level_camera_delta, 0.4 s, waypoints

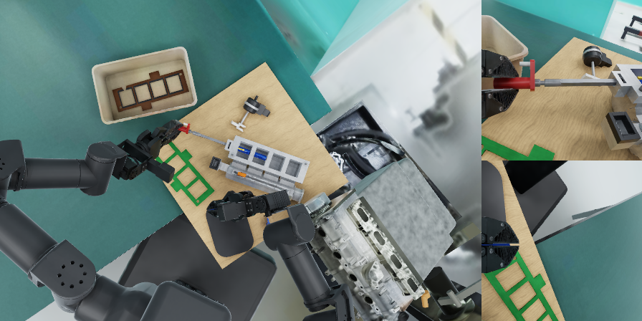R -90 1403 -77, -68 72 -13, -19 0 98, 4. L -200 1436 171, 55 67 51, -24 71 -67, 16. Camera 1532, 0 100 5, 100 0 0

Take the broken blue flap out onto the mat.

R502529480499494502496 L500500500500500500484
